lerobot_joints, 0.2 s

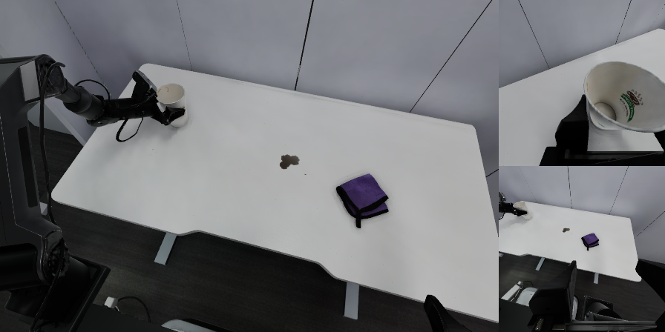R joints 3 -1 -25 7 68 -10, 97 -276 342, 77 14 -62, 21 -98 3, 100. L joints 25 148 -82 75 -53 -30, 518 356 75, 72 -51 -47, -57 -82 1, 76. Camera 13 -22 685, 49 13 -86, 26 -97 0
{"right_j1.pos": 2.8, "right_j2.pos": -0.6, "right_j3.pos": -25.1, "right_j4.pos": 7.0, "right_j5.pos": 68.2, "right_j6.pos": -9.8, "right_grip.pos": 100, "left_j1.pos": 25.3, "left_j2.pos": 147.6, "left_j3.pos": -81.5, "left_j4.pos": 74.6, "left_j5.pos": -52.9, "left_j6.pos": -29.7, "left_grip.pos": 76}

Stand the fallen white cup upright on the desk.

{"right_j1.pos": 2.8, "right_j2.pos": -0.6, "right_j3.pos": -25.1, "right_j4.pos": 7.0, "right_j5.pos": 68.2, "right_j6.pos": -9.8, "right_grip.pos": 100, "left_j1.pos": 25.3, "left_j2.pos": 147.6, "left_j3.pos": -81.5, "left_j4.pos": 74.6, "left_j5.pos": -52.9, "left_j6.pos": -29.7, "left_grip.pos": 100}
